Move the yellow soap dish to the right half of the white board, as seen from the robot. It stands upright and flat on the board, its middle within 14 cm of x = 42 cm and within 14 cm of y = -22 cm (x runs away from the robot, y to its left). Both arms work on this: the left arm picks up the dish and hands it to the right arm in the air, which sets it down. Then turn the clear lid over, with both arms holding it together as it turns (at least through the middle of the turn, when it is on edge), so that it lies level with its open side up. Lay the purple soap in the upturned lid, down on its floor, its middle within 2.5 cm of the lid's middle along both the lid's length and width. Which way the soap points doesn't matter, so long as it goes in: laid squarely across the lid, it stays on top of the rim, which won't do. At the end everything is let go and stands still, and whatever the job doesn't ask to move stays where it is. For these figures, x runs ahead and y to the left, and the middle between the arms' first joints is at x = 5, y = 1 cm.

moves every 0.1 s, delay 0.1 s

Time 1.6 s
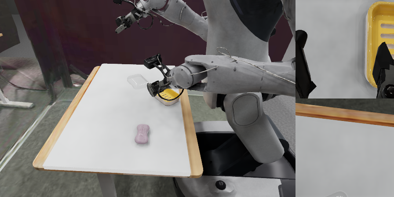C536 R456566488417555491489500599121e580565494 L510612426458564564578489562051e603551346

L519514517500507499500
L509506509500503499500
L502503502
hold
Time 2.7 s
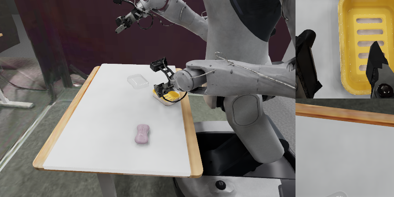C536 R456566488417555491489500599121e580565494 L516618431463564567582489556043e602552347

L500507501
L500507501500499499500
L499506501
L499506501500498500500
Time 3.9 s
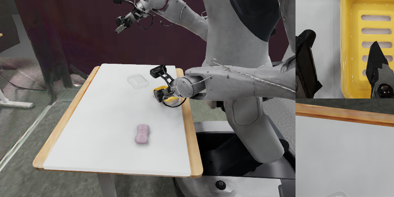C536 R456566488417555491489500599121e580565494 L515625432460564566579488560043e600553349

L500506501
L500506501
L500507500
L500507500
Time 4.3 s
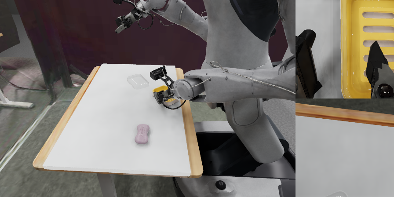C536 R456566488417555491489500599121e580565494 L515628432460564566579488560043e599553349

L500507500
L500505501
L500502500
hold
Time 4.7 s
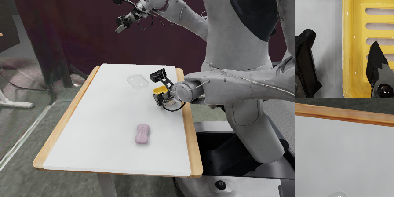C536 R456566488417555491489500599121e580565494 L515630432460564566579488560043e599554349

hold
hold
L500500500500499500460
L500500500500499500460
L501500501500500500471
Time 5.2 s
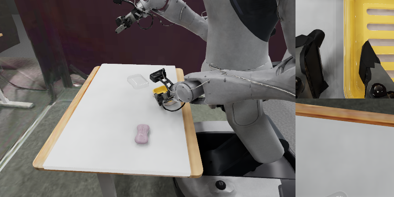C536 R456566488417555491489500599121e580565494 L515630432460564565579488560020e599554350

L501500500500500500490
L501501500500500500492
L501501500500500500492
L501501500500500500492
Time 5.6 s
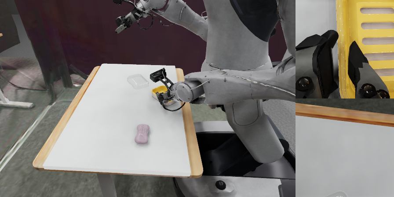C536 R456566488417555491489500599121e580565494 L515630432460564566579488560008e599554350

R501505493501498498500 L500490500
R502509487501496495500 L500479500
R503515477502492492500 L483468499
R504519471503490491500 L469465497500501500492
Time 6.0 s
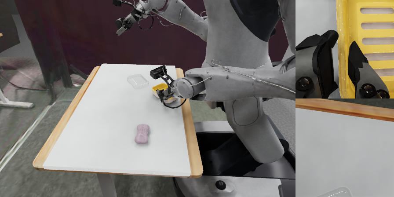C536 R457568484420559488485500599121e579565494 L515625432461565565579488560008e599554349

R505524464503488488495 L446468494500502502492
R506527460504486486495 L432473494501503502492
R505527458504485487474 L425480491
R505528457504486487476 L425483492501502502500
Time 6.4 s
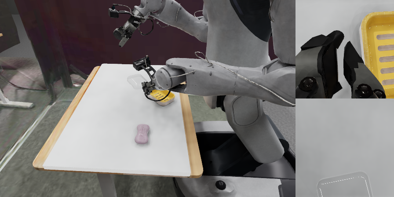C536 R460579470436573478467499594113e572565494 L495615430464565567582487556000e588558351

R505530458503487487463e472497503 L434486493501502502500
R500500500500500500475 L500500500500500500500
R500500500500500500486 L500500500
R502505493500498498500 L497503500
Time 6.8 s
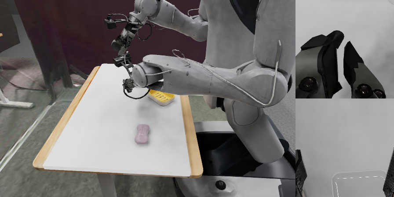C536 R461585460446580474458501591073e566564496 L481612428465565568583487555000e574561353

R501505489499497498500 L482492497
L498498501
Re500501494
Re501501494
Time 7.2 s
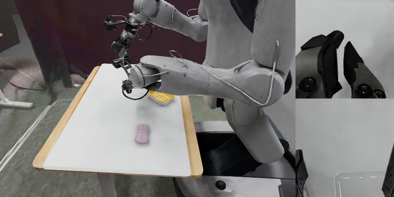C536 R462587458448581472455502590072e566564495 L478612428465565568583487555000e573561354

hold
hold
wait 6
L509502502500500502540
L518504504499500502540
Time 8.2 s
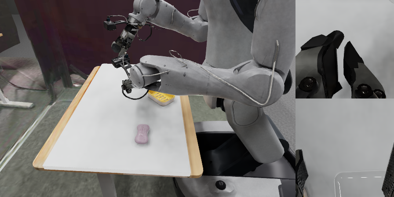C536 R462587458448581472456502590072e566565494 L478611428464564568583488555005e574561354

L536510506498500502540
L544510508498500503540
L557513511497500502540
L561513513497500503540
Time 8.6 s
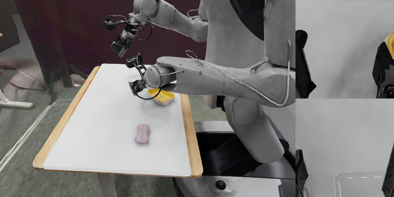C536 R462587458448581472456502590072e566565494 L491614431460564566582494556063e585559352

L559512513498500503540
L553511511498500502536
L540509508498501501521
L530507506499501501508
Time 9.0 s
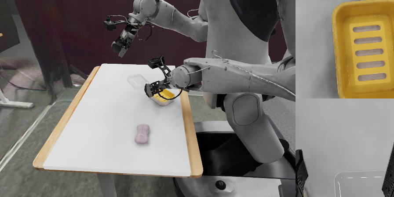C536 R462587458448581472456502590072e566565494 L512618435457564563582500557116e599554349

L515503502
L508502501
hold
hold
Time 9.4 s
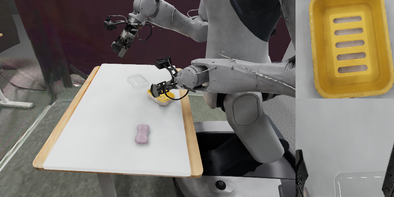C536 R462587458448581472456502590072e566565494 L517619436456564563582501557120e602552348

L502503500
L502506500
L502508500
L501507500
L500506501500499500500
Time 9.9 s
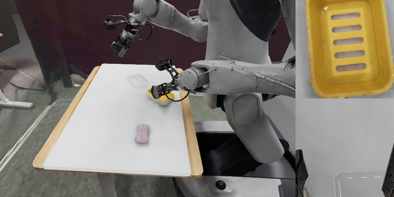C536 R462587458448581472456502590072e566565494 L518622436456564563582501557120e602552348

L500506501
L500506501
L500506501
L500506501
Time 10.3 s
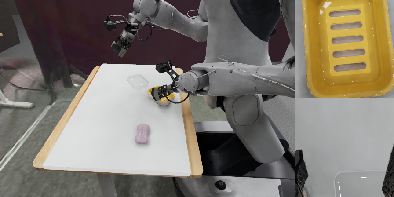C536 R462587458448581472456502590072e566565494 L518624436456564563582500557120e602552349

L500505501
L500506501
L499506501
L499506501
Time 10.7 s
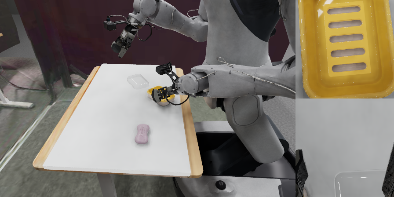C536 R462587458448581472456502590072e566565494 L518627437456564563582500557120e601553349

L499506501
L499507500
L499507500
L499506500
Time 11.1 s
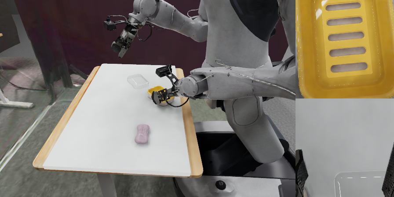C536 R462587458448581472456502590072e566565494 L518629437456564563582500557120e600553350

L499506501
L499506501
L499506501
L499507500
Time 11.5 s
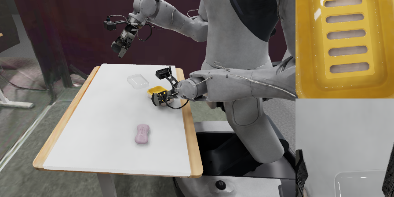C536 R462587458448581472456502590072e566565494 L518632437456564563582500557120e599554350

L499504501
L499501501
hold
hold
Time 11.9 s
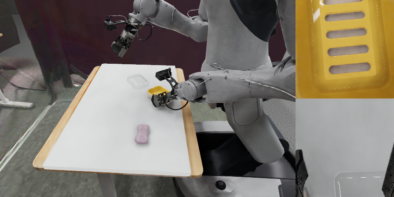C536 R462587458448581472456502590072e566565494 L518633437456564563582500557120e599554351

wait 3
L500500500500499500460
L500500500500499500460
L502501500500500499468
L502501500500500499472
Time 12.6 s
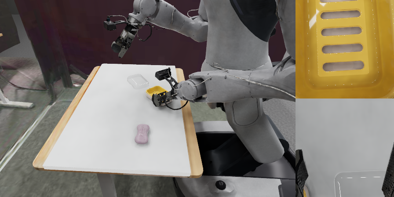C536 R462587458448581472456502590072e566565494 L518633437455564562582501558105e598554351

L501501499500500500472
L501501499500500500472
hold
hold
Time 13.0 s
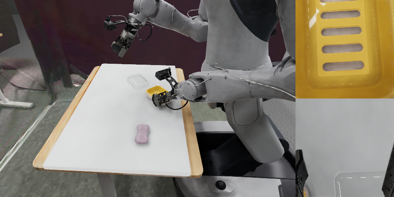C536 R462587458448581472456502590072e566565494 L518633437455564563582500558105e598554351

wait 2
L494496498
L487492497
L471491497
L460490498
L463491499
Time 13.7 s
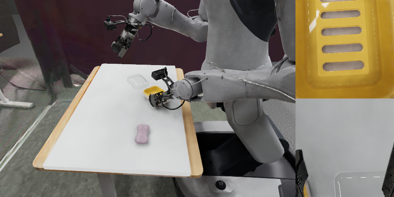C536 R462587458448581472456502590072e566565494 L512632435457565562582500557105e596555351

L472493500
L485496501
L492496502
L497496503
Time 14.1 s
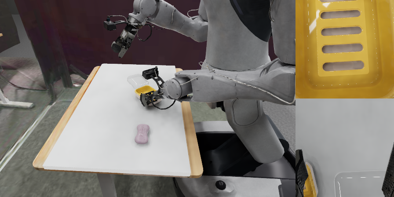C536 R462587458448581472456502590072e566565494 L504631434456565562582500558105e591557352

L497496503
L497496503
L497497503
L498498502
hold
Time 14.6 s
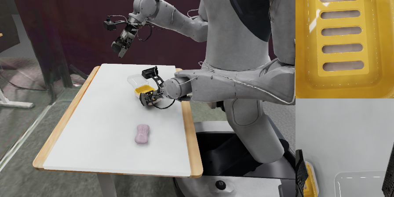C536 R462587458448581472456502590072e566565494 L503630435456564562582500558105e590558352

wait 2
R505501498501500499500 L497492499
R509503496501499498500 L493486499
R514505490501497498500 L486477495500501500490
R518507488501496497500e506499512 L482472493
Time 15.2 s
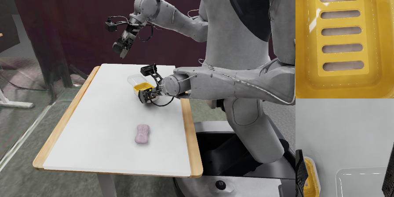C536 R464588457450582473455502589072e567565494 L501626435457564563582500557105e590558352

R523511486502495496494e507498515 L475469490500503502490
R525513488503495496494 L476472488500506502490
R524516485502496496486 L478480487499505502490
R521518484502496496489 L482485490499504502490
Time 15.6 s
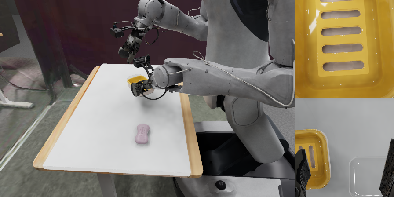C536 R473592452456585472450502586065e570564497 L494615432460564566586500552105e586558350

R513520484501497497484e501498509 L491493494
R506520486500499498488e498498509 L495498496
R502517494501499499489
R500512495501499500494
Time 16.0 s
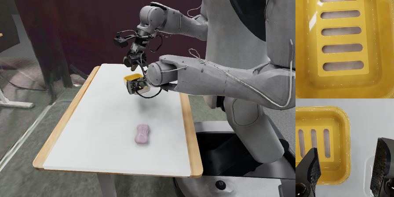C536 R478600446460587471447504585046e571564499 L490612430461564567587502549105e583559349

R499506497
R500502498
hold
hold
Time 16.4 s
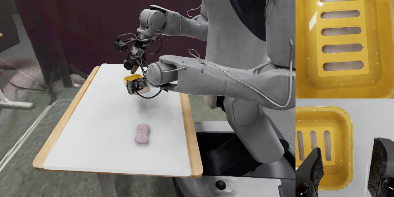C536 R478602445460587472447503585042e571564498 L490612430461564567587502549105e583559348

hold
R499506500
R499512500
R501516501
R501516501
R501513501e499498508
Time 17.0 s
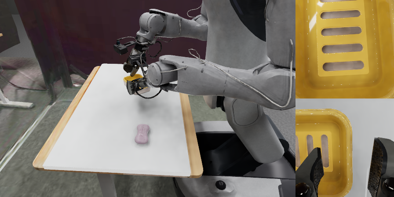C536 R477606445460587472447503585042e571564499 L490612430461564566587502549105e583559348

R501510501e498498508
R499506502
R500504501
R500502501500499500460
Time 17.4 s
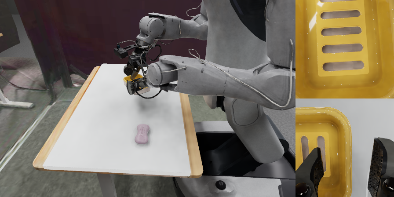C536 R477610445460587472447503585042e571564500 L490612430461564566587502549105e583559348

R500501501500499500460
R500501501500500500472
R500500501500500500491
R500500501500500500491
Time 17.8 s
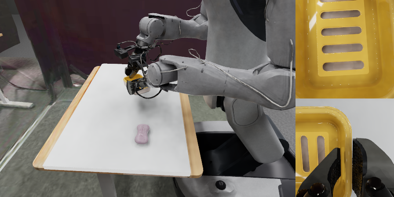C536 R477610445460587471446503584009e571564501 L490612430461564566587502549105e583559348

R500500501500500500491
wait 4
L500500500500500500516
L500500500500500500516
L500500501500500500514
hold
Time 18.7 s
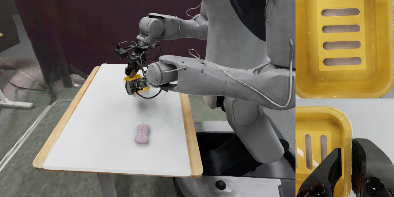C536 R477610445460587472446503584008e571564501 L490612430461564566587502549118e583559348

hold
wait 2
R495500507 L505497493
R491500515 L509494486
R485501531 L510489475502499498500
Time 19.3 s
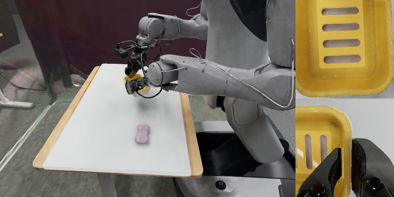C536 R476610446461587471446504584008e571563502 L491611428461564567587502549120e584558347

R483502540 L509484469505498497500
R480502552 L495478464511495494500
R479503557 L484474465517492490500
R478503561 L473474466518490490500
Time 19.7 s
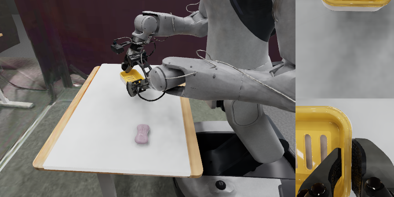C536 R470611462461587470445504583008e568561508 L492603417463557573584488552120e588556341

R478503560 L470476470518491490500
R479503560 L468477474519491490500e480499486
R479502560 L467478475519491491500e479498484
R480503561 L468479476518491490500
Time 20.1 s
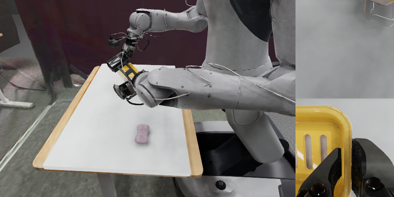C536 R462612485461587470445504583008e564557516 L480592407460539583573459555120e583556338

R479504560 L468479478518491490500
R480507560 L467478479518491490500
R480508559 L467479479518491490500
R482512553 L470480481517492491500
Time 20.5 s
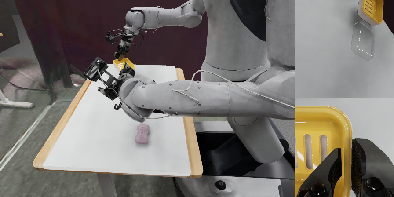C536 R454615508461587471445503583008e557552522 L468582398454522586558434548120e575556336

R484515547 L473482483515493492500
R490519531 L479486488511495495500
R493520521 L485490491508497496500
R497520508 L493496495504498498500
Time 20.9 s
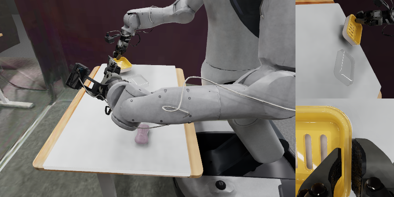C536 R448622524460587472446503584008e549547524 L458575392448510585547420538120e569556336

R499518502 L497499498
R499514498e493495502
R500511499e494494503
R501508503
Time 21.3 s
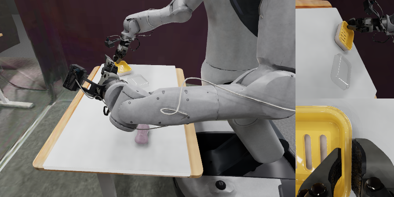C536 R447628524460587471446503584008e545546523 L457575392447508584545419537120e568556336

R502508504
R503506503501500499534
R503504501500500499534
R502502500500500499525
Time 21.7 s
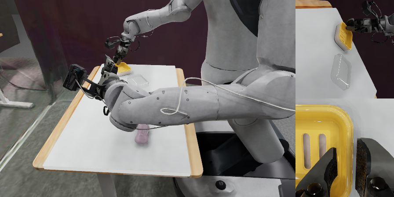C536 R447630525460587471446503584025e543545523 L457575392447508584545419537120e568556336

R501501500500500500507
hold
hold
hold
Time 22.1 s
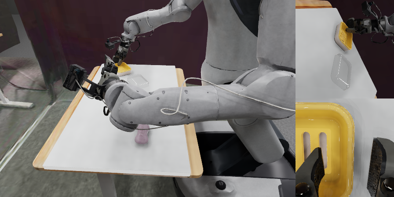C536 R448630525460587471446503584041e544545523 L457575392447508584545419537120e568556336

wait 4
R500490500
R500480500
R505472493499494501500
R512470485499488501500
R519478477499481502500
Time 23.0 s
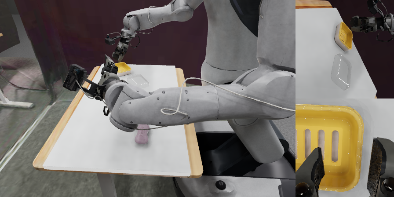C536 R449622522462587468441504581041e548545526 L457575392447508584545419537120e568556336

R523486472498477503500e513489519
R525494470498476502500e508486518
R526497474500475501500
R523497473499476502510
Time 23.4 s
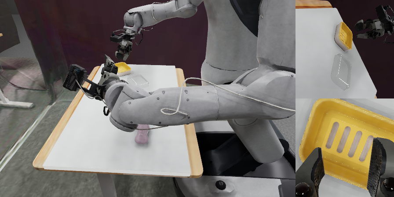C536 R458617509472584453418504557041e552541533 L457575392447508584545419537120e568556336

R523498475499476502510
R525501478500475502520
R523500479500475502516
R522500476499475502523
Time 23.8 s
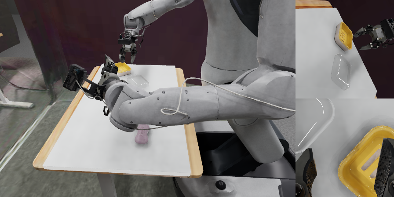C536 R468616496488581442403502524059e547529539 L457575392447508584545419537120e568556336

R520499475499475503516
R520500472499476503523
R521501468498476502517
R522502467497475502524
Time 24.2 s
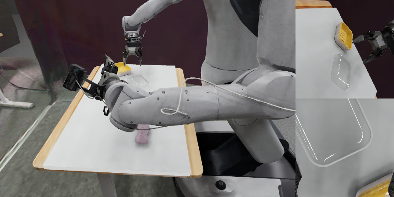C536 R478617486506579440401499488087e539524539 L457575392447508584545419537120e568556336

R522503467497475502516e476492487
R520505470498478502522e475491486
R518507475499480502515
R510512482499487501509
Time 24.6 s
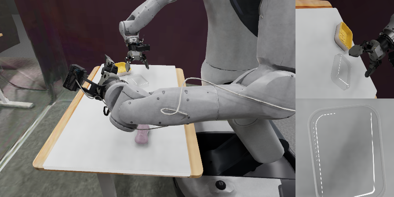C536 R488619474524577441410495456115e532522534 L457575392447508584545419537120e568556336

R504517491500494501500
R501512498
R501505499e495498496
Re495496498
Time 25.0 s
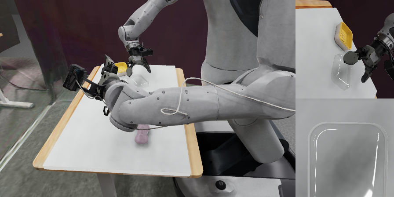C536 R490624470528577443414494449120e529524530 L457575392447508584545419537120e568556336

R498500501
R498500501
hold
hold
